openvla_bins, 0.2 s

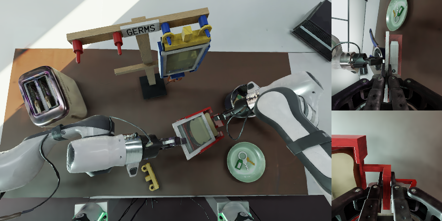R 246 35 661, -51 35 78, 75 -26 61, 12. L 62 113 511, 86 0 51, -48 33 81, 6. Camera 763, 2 -15 -99

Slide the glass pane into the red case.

128 128 128 128 128 128 1 128 128 128 128 128 128 0
